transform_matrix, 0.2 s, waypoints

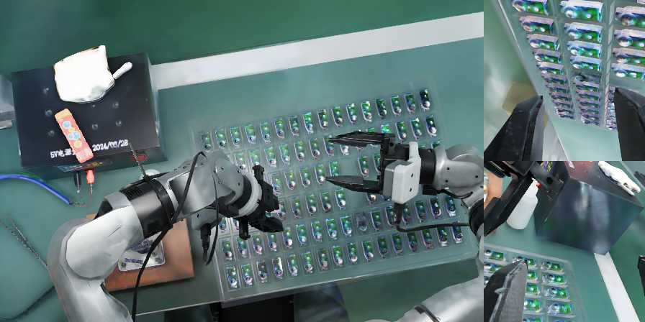R 263 -149 167, 26 96 -12, 87 -18 45, 48. L 204 -64 103, -31 -48 -82, 95 -11 -30, 27. Camera 142 -1 1101, 15 -3 -99, -17 -99 0
right matrix: -0.414 0.874 0.256 0.263 0.218 -0.178 0.960 -0.149 0.884 0.453 -0.117 0.167; gripper: 0.048
left matrix: -0.055 0.948 -0.314 0.204 0.869 -0.109 -0.482 -0.064 -0.492 -0.300 -0.818 0.103; gripper: 0.027

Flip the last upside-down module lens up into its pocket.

right matrix: -0.322 0.869 0.376 0.269 0.196 -0.327 0.924 -0.168 0.926 0.371 -0.065 0.168; gripper: 0.049
left matrix: 0.096 0.984 -0.147 0.219 0.973 -0.125 -0.197 -0.064 -0.212 -0.124 -0.969 0.070; gripper: 0.028
